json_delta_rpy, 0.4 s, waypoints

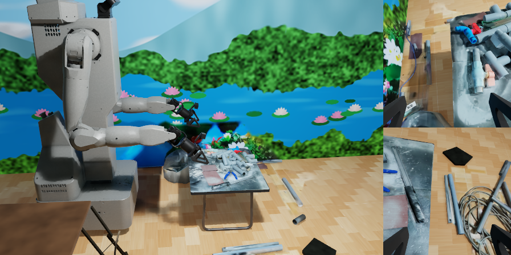R 587 -290 193, 77 -10 -63, 2 -98 19, 89. L 591 279 192, 78 6 -62, -4 -99 -15, 89. Base. Camera 434 -1841 936, 5 94 -34, 100 -5 0

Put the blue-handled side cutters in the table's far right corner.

{"right": {"rotation": {"roll": 0.0, "pitch": -0.1, "yaw": 0.0}}, "base": {"forward": 19.1, "left": -2.2, "turn_left": 1.0}}
